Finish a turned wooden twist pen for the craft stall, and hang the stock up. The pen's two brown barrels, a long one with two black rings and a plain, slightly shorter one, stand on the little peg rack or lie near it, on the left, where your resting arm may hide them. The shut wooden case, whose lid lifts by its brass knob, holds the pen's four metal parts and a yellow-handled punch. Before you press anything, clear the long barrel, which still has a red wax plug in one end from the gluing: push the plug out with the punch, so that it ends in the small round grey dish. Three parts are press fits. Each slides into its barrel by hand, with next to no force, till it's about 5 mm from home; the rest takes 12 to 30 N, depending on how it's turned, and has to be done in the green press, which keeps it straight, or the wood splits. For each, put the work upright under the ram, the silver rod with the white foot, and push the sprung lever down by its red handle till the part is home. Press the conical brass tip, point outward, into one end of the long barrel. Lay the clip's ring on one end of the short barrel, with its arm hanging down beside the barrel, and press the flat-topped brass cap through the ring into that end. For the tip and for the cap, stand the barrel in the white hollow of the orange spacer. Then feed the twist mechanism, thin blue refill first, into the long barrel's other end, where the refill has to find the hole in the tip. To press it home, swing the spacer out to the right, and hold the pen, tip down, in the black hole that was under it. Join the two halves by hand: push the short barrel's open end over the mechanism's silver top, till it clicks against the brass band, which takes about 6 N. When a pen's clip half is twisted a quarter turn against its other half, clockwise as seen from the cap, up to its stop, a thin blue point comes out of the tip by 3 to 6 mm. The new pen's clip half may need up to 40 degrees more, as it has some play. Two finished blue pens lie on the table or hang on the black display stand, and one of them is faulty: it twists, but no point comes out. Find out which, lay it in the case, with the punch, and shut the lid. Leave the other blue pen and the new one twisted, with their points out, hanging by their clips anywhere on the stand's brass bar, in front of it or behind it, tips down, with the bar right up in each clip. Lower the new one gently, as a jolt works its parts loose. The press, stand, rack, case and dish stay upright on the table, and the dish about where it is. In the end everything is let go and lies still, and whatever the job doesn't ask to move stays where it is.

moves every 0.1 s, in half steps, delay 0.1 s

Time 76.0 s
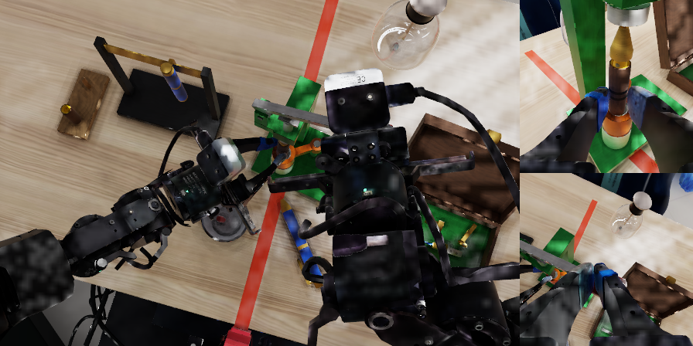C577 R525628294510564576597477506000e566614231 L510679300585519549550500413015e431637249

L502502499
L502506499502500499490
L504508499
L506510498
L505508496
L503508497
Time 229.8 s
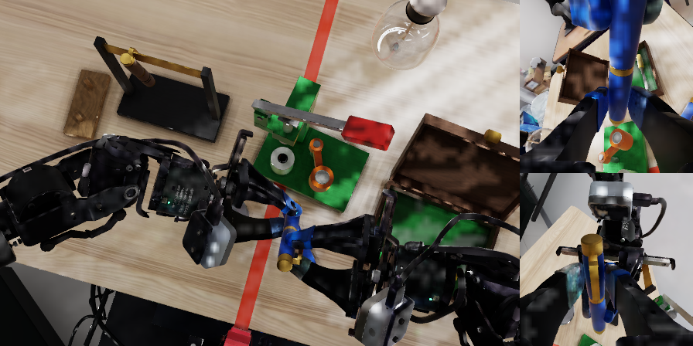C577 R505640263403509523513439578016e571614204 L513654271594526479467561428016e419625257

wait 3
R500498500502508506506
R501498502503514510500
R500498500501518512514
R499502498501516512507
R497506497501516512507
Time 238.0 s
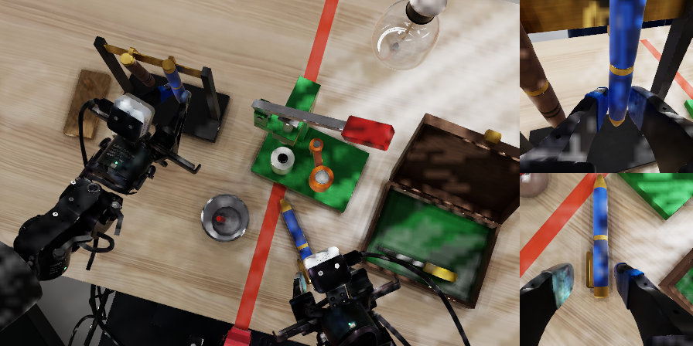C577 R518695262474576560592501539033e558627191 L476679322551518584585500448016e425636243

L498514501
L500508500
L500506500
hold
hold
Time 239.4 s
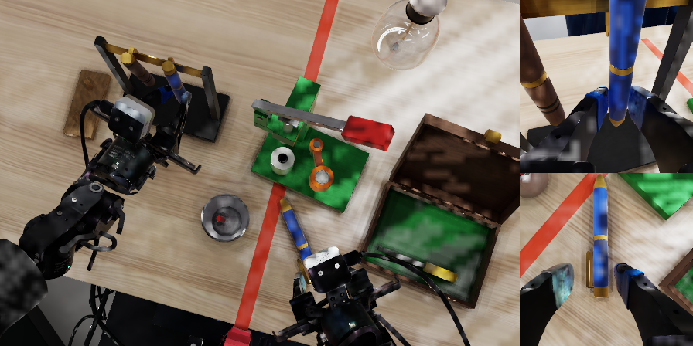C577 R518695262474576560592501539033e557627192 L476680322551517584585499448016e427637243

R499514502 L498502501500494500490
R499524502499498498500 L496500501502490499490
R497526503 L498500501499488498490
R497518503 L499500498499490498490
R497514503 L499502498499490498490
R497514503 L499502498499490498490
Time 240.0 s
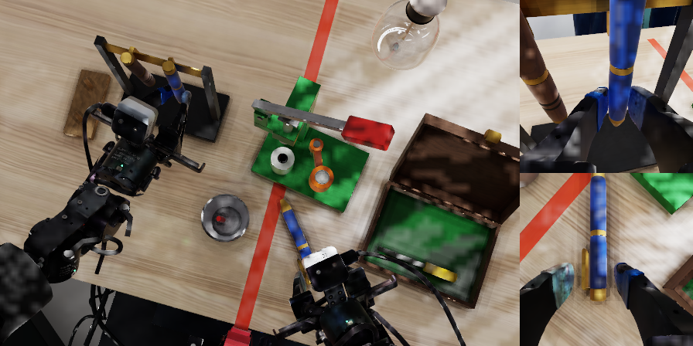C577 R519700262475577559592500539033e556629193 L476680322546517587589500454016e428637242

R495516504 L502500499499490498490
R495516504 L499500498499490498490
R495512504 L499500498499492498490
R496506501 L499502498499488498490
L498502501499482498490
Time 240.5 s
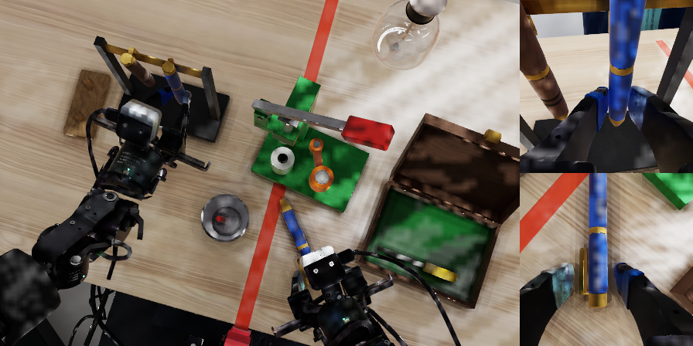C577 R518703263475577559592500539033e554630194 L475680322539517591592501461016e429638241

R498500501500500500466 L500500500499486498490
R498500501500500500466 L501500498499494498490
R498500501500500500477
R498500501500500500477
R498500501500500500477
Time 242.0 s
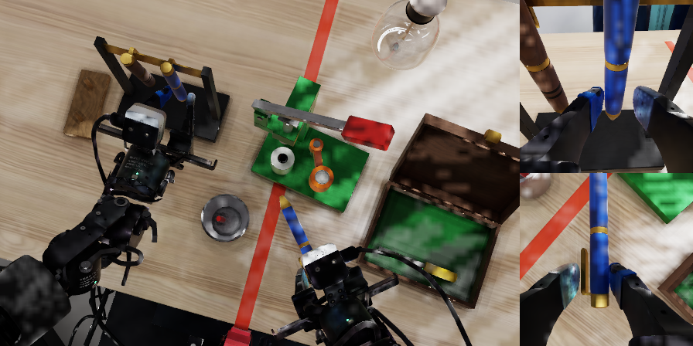C577 R518693263473576559591500541024e559626192 L475680322533518593594500466022e431639239

R574466490511480495490 L501496502502500499508
R576472491510480493490 L493498483500500500505
R576474495510480493490 L487498462
R578480497510480491490 L480502452
R581486506509480489490 L471506450
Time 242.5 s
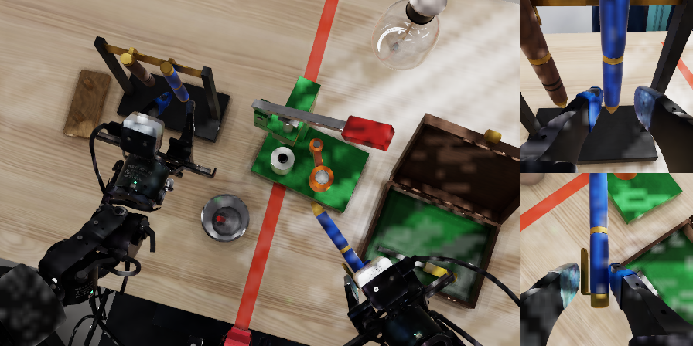C577 R533685261464571560582494557024e568613191 L475680318533517593594499466027e429639237

R582492517509480487490 L467508449
R584492524510484485490 L467508449
R583494529510484485490 L461514449
R581496531510484483490 L453516451
R583496535510484483490 L449520450
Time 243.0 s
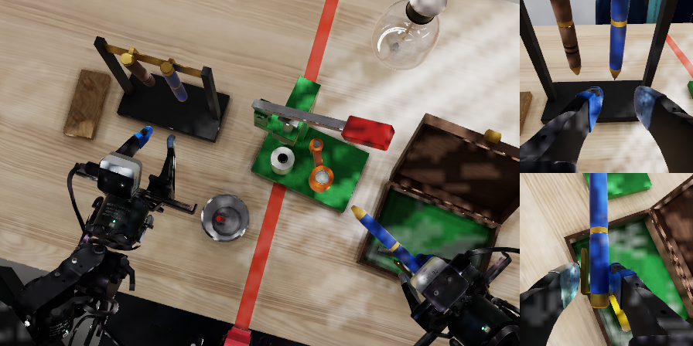C577 R553685264461572558568480571024e571610195 L467681305533517593594499467027e423636229

R574498533509484487490 L468514467
R567500531507488490490 L486508485
R556500528507490490490 L496500499
R544500525508492492490 L497498503
R528498517505496496490 L495498504
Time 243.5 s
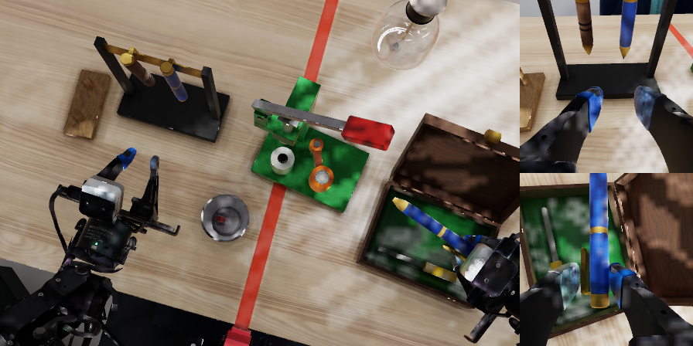C577 R567686269461573556556470577024e571613201 L463683301533518593594500467027e420635226

R513508509 L496498501
R505516505
R503520503
R504514507502500499490
R504510507
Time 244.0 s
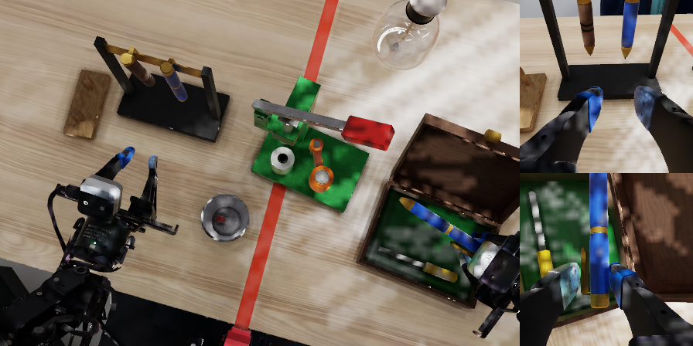C577 R569689270460573556554470578024e570616204 L463683301532518593594500467027e420635226

R504510505
R504512505
R504510505
R501504504e503496512
R501498504e504492507
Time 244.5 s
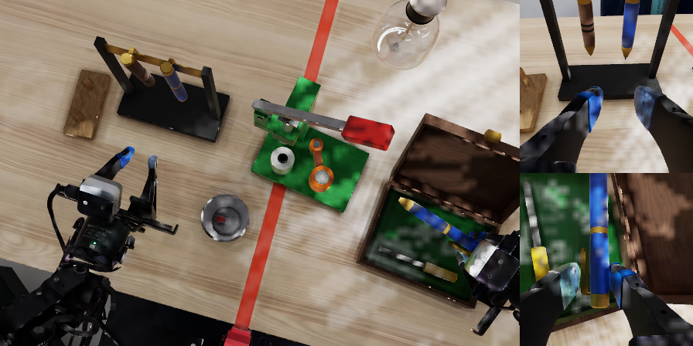C577 R569692270460573556554469578024e569618207 L463683301532518593594500467027e420635226

R502498501
R507494502
R507496502
R504496501
hold
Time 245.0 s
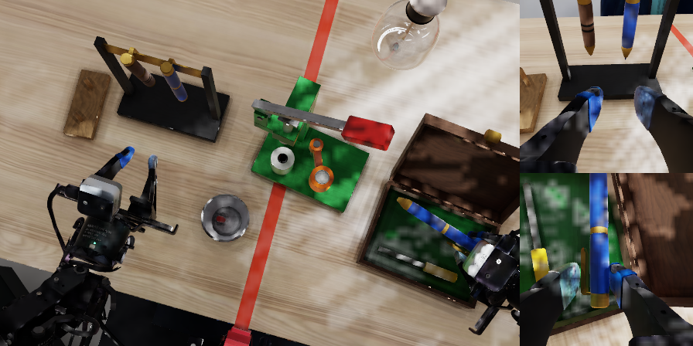C577 R569693270460573556554469578024e569618208 L463683301532518593594500467027e420635226

hold
hold
hold
R501512502
R502522501
R500526500
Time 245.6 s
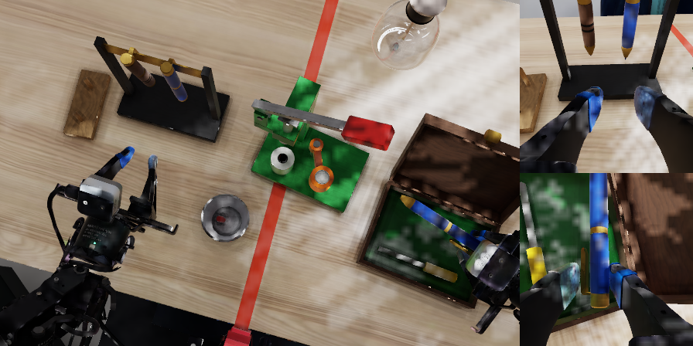C577 R571694271461572557555468578024e569618209 L463683301532518593594500467027e420635226

R496516501
R499512502
R499514502
R498518501
R498518501
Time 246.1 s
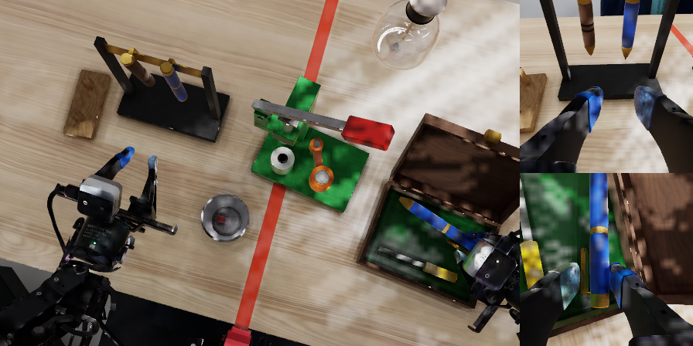C577 R571697271461572557555468578024e567621212 L463683301532518593594500467027e420635226

R498516501499500498490
R498510501
R496504501
R498504499500500500514
R498504499500500500506
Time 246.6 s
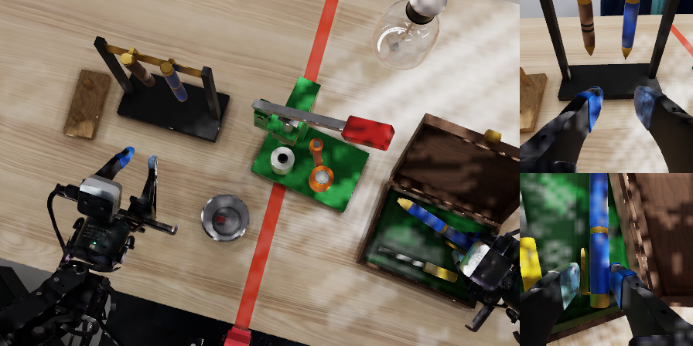C577 R571699271462573557554468577024e566622214 L463683301532518593594500467027e420635226

R496504499
R498504499
hold
hold
hold
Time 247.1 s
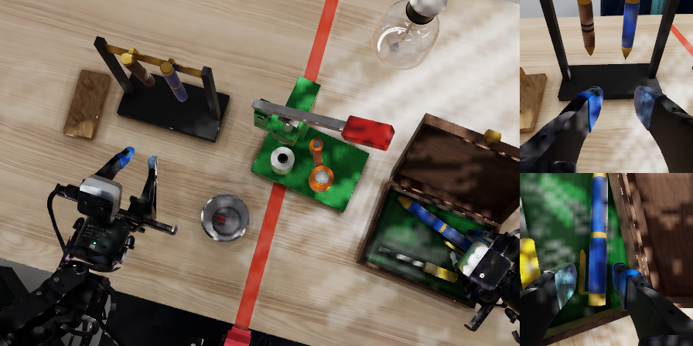C577 R571699271462572558555467577030e566621212 L463683301532518593594500467027e420635226

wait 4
R499462498
R499426498499502502500
R504418505499516504500
R503436510498528507500
R494454514499532511500
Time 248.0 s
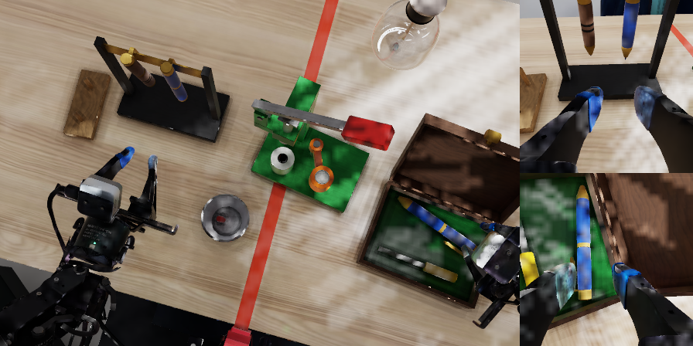C577 R571686273467572561565470570030e571615204 L463683301532518593594500467027e420635226

R494466514498532509500
R498470515496534507500
R497468518498534509500
R497466519498534509500
R497466518498534509500
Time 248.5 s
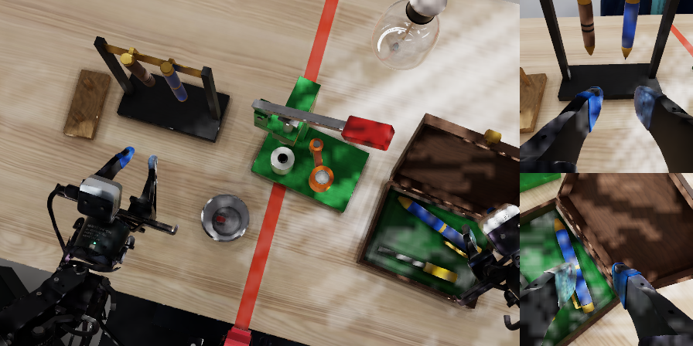C577 R570679278481571568586479547030e572611199 L463683301532518593594500467027e420635226

R497464519500534508505
R497466519498534509505
R497466519498534509500
R498464521500534508500
R496464522498534509500
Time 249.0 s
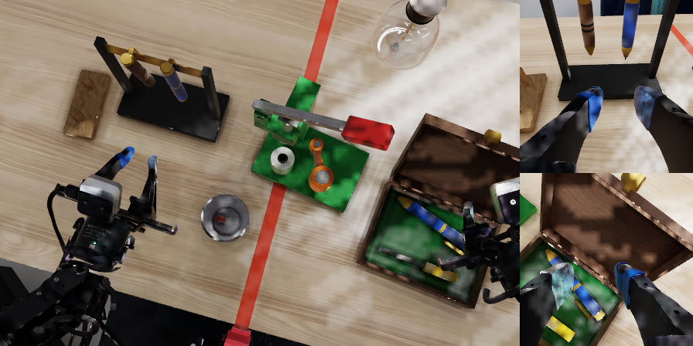C577 R571672282496571570597486520034e572610197 L463683301532518593594500467027e420635226

R494464522498534509500
R492462525501534510500
R494460529503534510500
R494460529503534510500
R492458529503534512500
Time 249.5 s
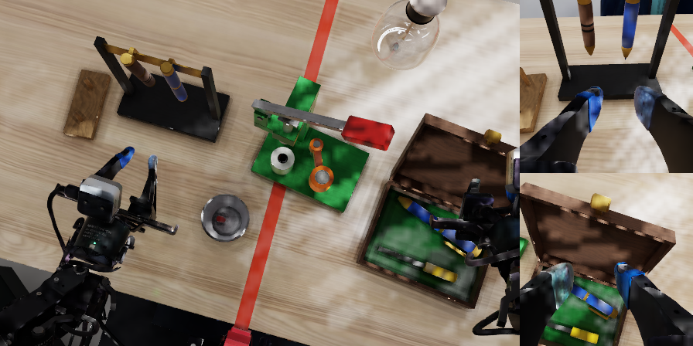C577 R571666286514574566599493488034e571613199 L463683301532518593594500467027e420635226

R494460531501534512500
R495462533501534510500
R498478530504522505500
R496494524505506503500
R502508514
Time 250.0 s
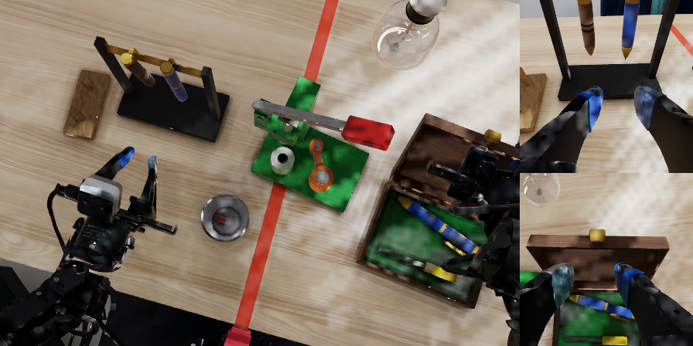C577 R571659292524575561593500464034e569618206 L463683301532518593594500467027e420635226

R506508513e486520508
R504506513500502500500e484522509
R503506512
R502508506
R503502503
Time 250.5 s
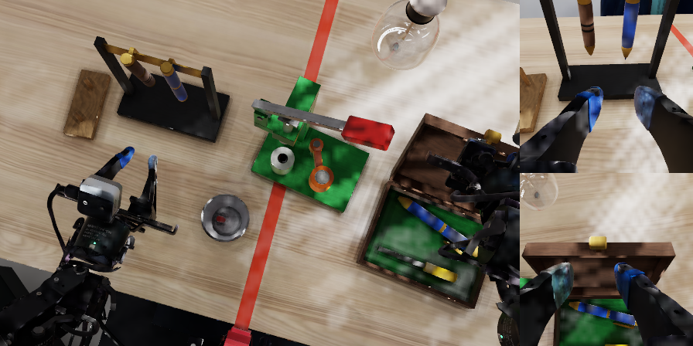C577 R571662295525575561592500462034e566621208 L463683301532518593594500467027e420635226

hold
R502496501
hold
R506510513
R510518522
R507520519
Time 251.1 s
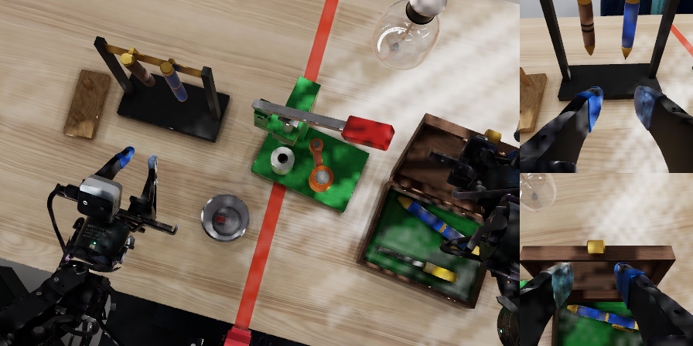C577 R572663296525575561592500462034e566622209 L463683301532518593594500467027e420635226

R504516515
R504516513
R503514512
R503512510
R503510510e486514508
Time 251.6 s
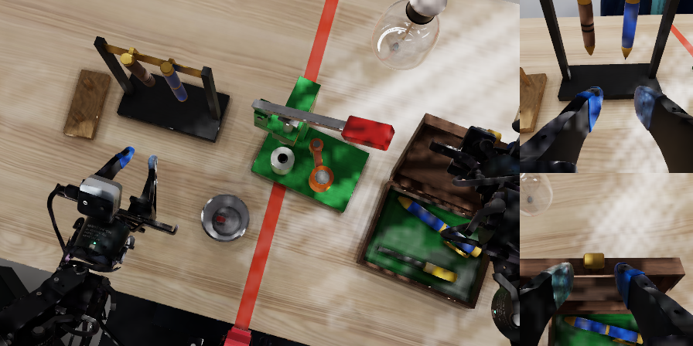C577 R574667300525575561592500462034e564624213 L463683301532518593594500467027e420635226

R501512510e486514508
R500512508
R501512504
R501506502
hold
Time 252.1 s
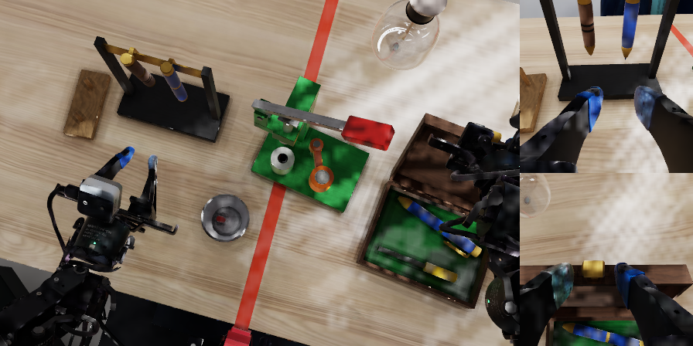C577 R575669301525575561592500462034e562626215 L463683301532518593594500467027e420635226

R501500502500500500466
R501500502500500500466
R500500500500500500480
R500500500500500500483
R500500500500500500483
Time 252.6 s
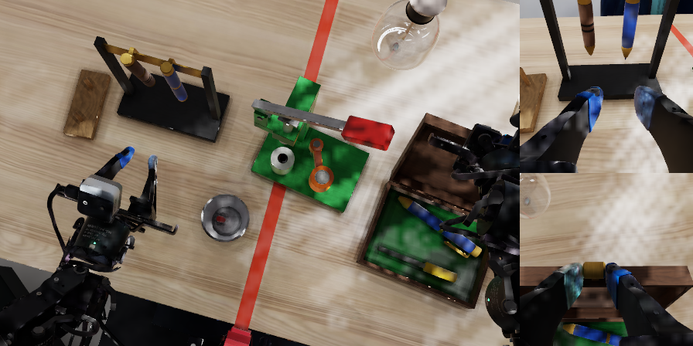C577 R575669302525575561592500462018e562626214 L463683301532518593594500467027e420635226

R500500500500500500483
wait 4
R491488474
R480476450498502501490
R473476435496500501490
R473478433496498501490
R472488429
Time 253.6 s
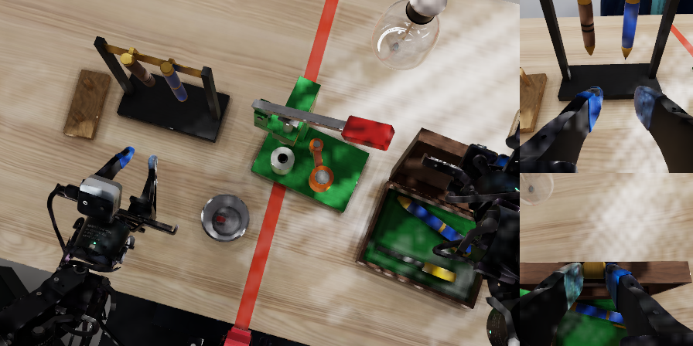C577 R570665291525577559592500461018e564624206 L463683301532518593594500467027e420635226

R474494428496500501490e492496436
R474504428e484500436
R474510430
R472520431497500503490
R472526431
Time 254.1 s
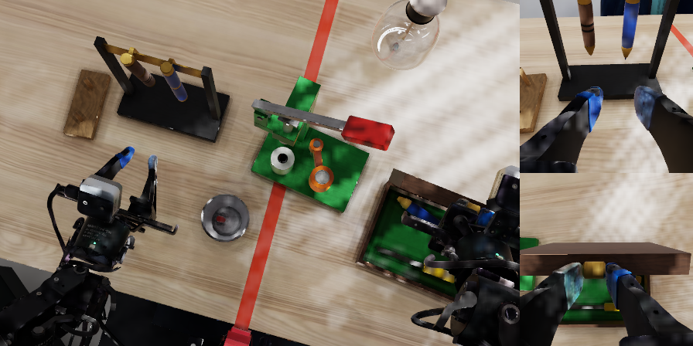C577 R563667275524578558592500462018e562622191 L463683301532518593594500467027e420635226

R475536434494500502490e463504442
R475544434494502502490e453510445
R477552440494502502490
R477560440491502505490
R481568447491502505490
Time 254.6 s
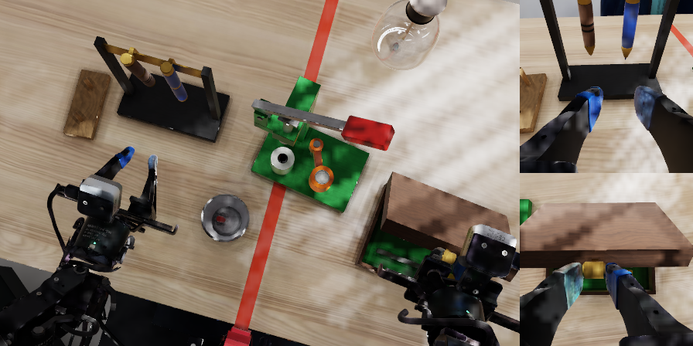C577 R558674263524579557592500462018e556622181 L463683301532518593594500467027e420635226

R483570453493502504490e453516474
R489546470e459516480
R493536483
R496538485
R496540487496500501490
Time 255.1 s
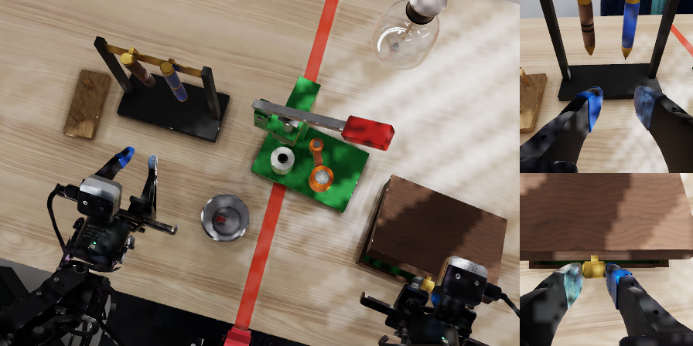C577 R555686256522581554592501461018e548624177 L463683301532518593594500467027e420635226

R497532490
R498528494
R499524496e482512503
R499516498e485510500
R499512498
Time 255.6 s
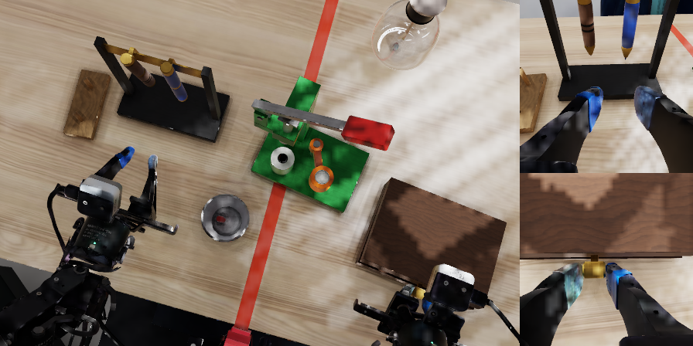C577 R554694254522582553592500461018e546626177 L463683301532518593594500467027e420635226

R499512498
R501514498
R502516499
R502512499
R502506501
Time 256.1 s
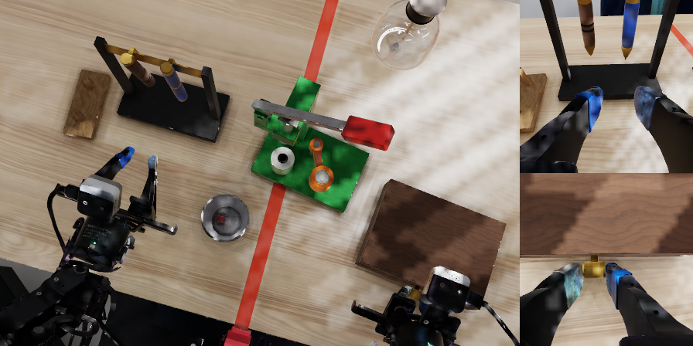C577 R554697253521582553592501462018e544628177 L463683301532518593594500467027e420635226

hold
hold
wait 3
R501498502500502500514
R501498502500502500508
R500498500500500500506
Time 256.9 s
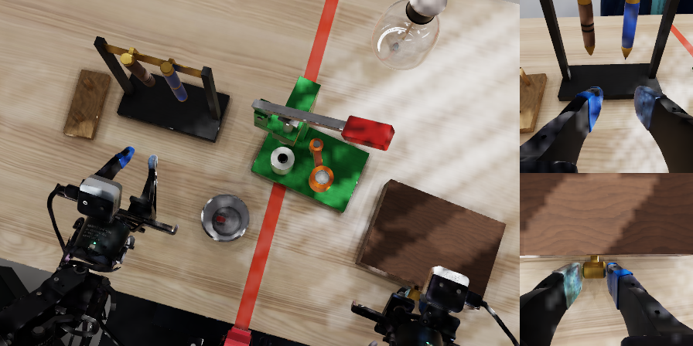C577 R554697254522582553592501461027e544628178 L463683301532518593594500467027e420635226

hold
hold
hold
R494476485498500501511
R488452470500500500511
R487438460500500500510
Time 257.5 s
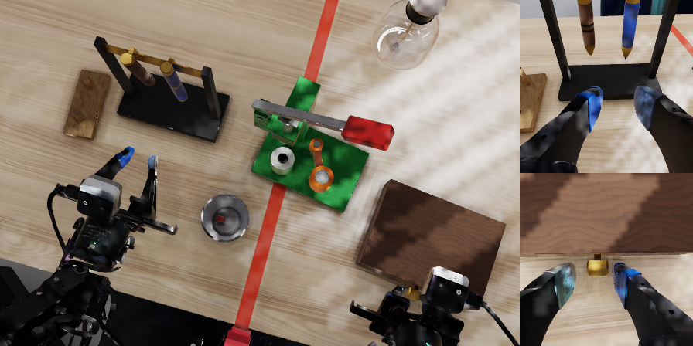C577 R553694253522582553592501461033e544626176 L463683301532518593594500467027e420635226

R485440454
R486432456
R487424460
R491452476e488464470
R496484487e483490484
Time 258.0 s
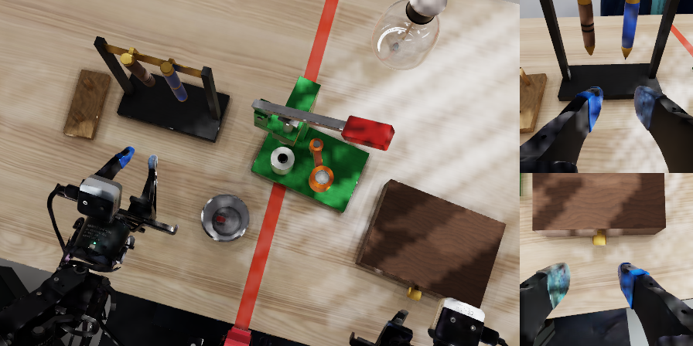C577 R550678244522582553592501461039e546615167 L463683301532518593594500467027e420635226

R498500494
hold
hold
hold
hold
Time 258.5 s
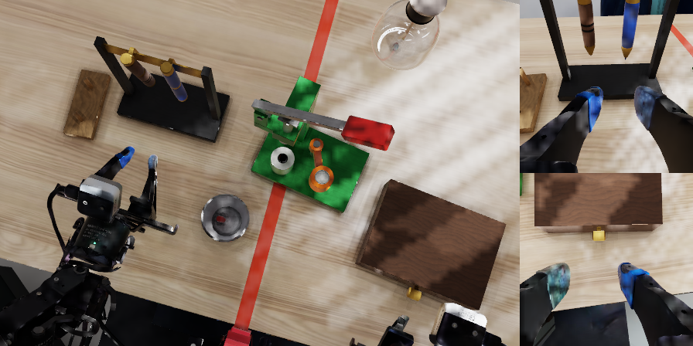C577 R550677243522582552592501461039e544613165 L463683301532518593594500467027e420635226

hold
hold
hold
hold
hold
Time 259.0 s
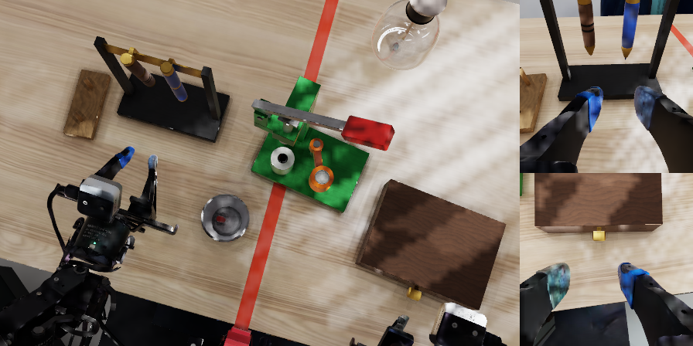C577 R550677243522582552592501461039e544613165 L463683301532518593594500467027e420635226

hold
hold
hold
hold
hold
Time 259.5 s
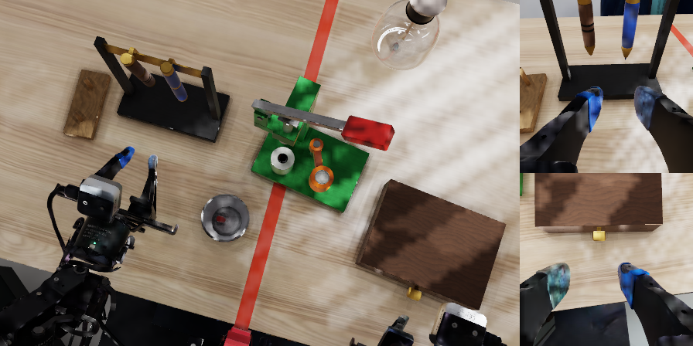C577 R550677243522582552592501461039e544613165 L463683301532518593594500467027e420635226

done
